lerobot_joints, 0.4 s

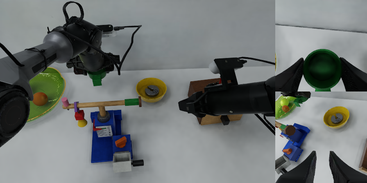R joints 16 95 -50 80 30 -73, 363 -93 122, 49 59 -64, 49 -80 -35, 22. L joints -17 129 -110 16 48 -33, 540 145 90, 50 5 -87, 9 -100 -1, 58. Camera 8 25 540, 69 0 -72, -3 -100 -3
{"right_j1.pos": 16.1, "right_j2.pos": 94.6, "right_j3.pos": -49.7, "right_j4.pos": 80.3, "right_j5.pos": 29.5, "right_j6.pos": -73.0, "right_grip.pos": 22, "left_j1.pos": -16.7, "left_j2.pos": 129.1, "left_j3.pos": -109.6, "left_j4.pos": 15.6, "left_j5.pos": 47.9, "left_j6.pos": -33.0, "left_grip.pos": 59}

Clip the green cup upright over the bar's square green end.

{"right_j1.pos": 16.1, "right_j2.pos": 94.6, "right_j3.pos": -49.7, "right_j4.pos": 80.3, "right_j5.pos": 29.5, "right_j6.pos": -73.0, "right_grip.pos": 24, "left_j1.pos": -24.6, "left_j2.pos": 118.8, "left_j3.pos": -106.2, "left_j4.pos": 16.2, "left_j5.pos": 56.4, "left_j6.pos": -36.3, "left_grip.pos": 48}
